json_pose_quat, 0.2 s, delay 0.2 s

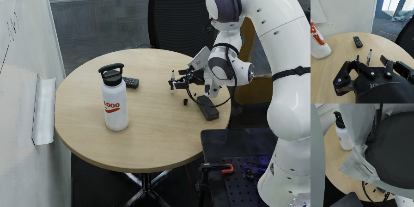R 603 256 85, 52 74 -42, 82 -57 0, 80. Camera -588 398 1010, 74 -4 -67, -6 -100 -1
{"arm": {"position": [0.603, 0.256, 0.085], "rotation": [0.249, -0.747, -0.388, -0.479], "gripper": 0.080}}

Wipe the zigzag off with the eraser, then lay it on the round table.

{"arm": {"position": [0.585, 0.229, 0.108], "rotation": [0.250, -0.749, -0.384, -0.479]}}
